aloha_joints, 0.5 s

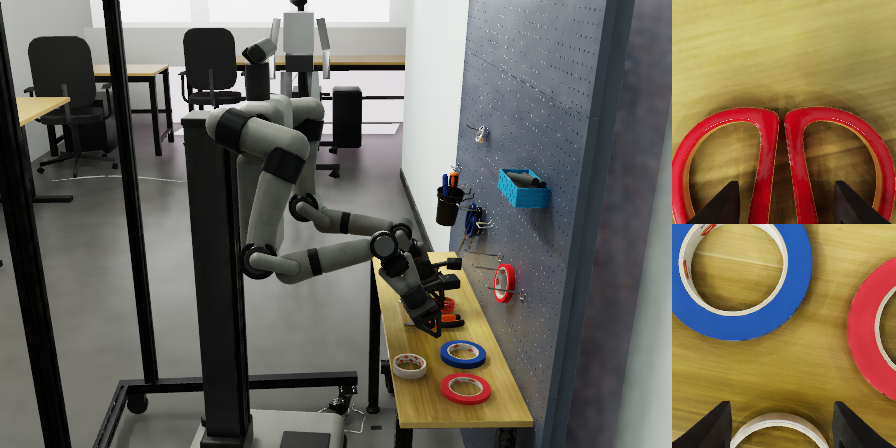R joints 16 25 1 -128 1 72 -22, 477 -232 111, 48 14 -87, 27 -96 -1, 41. L joints 12 -2 -9 -96 -7 56 0, 520 108 16, 49 -6 -87, -12 -99 0, 38. Torso joints 640. Base. Camera 357 -1696 907, -7 94 -34, 100 8 0
[0.206, -0.037, -0.162, -1.668, -0.116, 0.984, 0.006, 0.42, 0.284, 0.443, 0.024, -2.226, 0.017, 1.262, -0.379, 0.46, 0.640, 0.000, 0.000, 0.000]

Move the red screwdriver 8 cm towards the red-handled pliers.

[0.213, -0.055, -0.149, -1.670, -0.168, 0.983, -0.031, 0.45, 0.284, 0.443, 0.024, -2.226, 0.017, 1.262, -0.379, 0.47, 0.640, 0.000, 0.000, 0.001]
